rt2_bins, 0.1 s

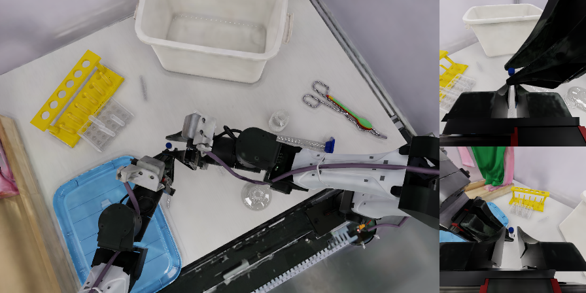R 306 11 167, 63 77 -4, 77 -63 -1, 27. L 302 18 127, 65 -75 -11, -76 -65 0, 10. Camera 141 -27 741, 19 -9 -98, -47 -88 -1

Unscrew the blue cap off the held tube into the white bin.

0 128 128 128 128 128 128 165 129 128 129 127 127 128 255
